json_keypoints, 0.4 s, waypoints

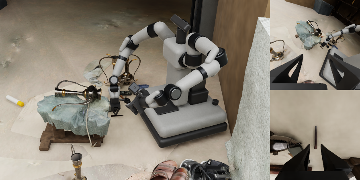R 349 -207 37, 0 0 -100, 17 99 0, 33. L 392 297 500, 35 -83 -43, -80 -50 33, 77. Camera 781 1444 1393, -27 -78 -56, -94 33 0
{"right": {"points": [348.8, -207.2, 156.8, 344.8, -233.8, 36.8, 353.7, -181.0, 36.8]}, "left": {"points": [349.6, 396.4, 551.9, 352.8, 272.1, 515.9, 430.3, 321.0, 484.3]}}

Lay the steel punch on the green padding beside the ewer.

{"right": {"points": [348.1, -205.4, 132.7, 343.8, -231.9, 12.7, 352.8, -178.9, 12.7]}, "left": {"points": [349.7, 396.4, 552.0, 352.4, 271.9, 516.0, 430.7, 321.2, 484.2]}}
